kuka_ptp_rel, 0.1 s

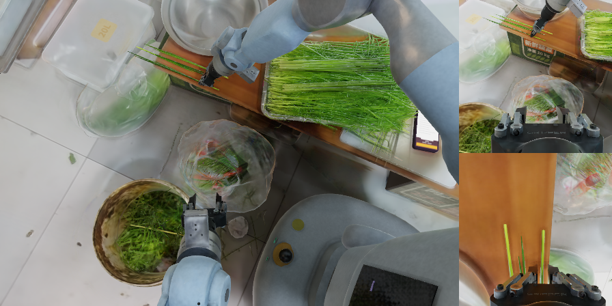R joints -151 -56 50 62 -37 4 5, 600 -399 11, 44 4 -89, 0 100 5, 16. L joints -46 -57 98 -118 -103 20 -19, 398 -50 233, 26 -51 -82, -89 -45 0, 49. Camera 311 8 1010, 10 -22 -97, -91 -42 0

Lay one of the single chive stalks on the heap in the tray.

R: PTP_REL {A1 -0.02, A2 0.02, A3 0.03, A4 0.06, A5 0.00, A6 -0.23, A7 -0.03}
R: GRIP(16.2)
L: GRIP(49.8)
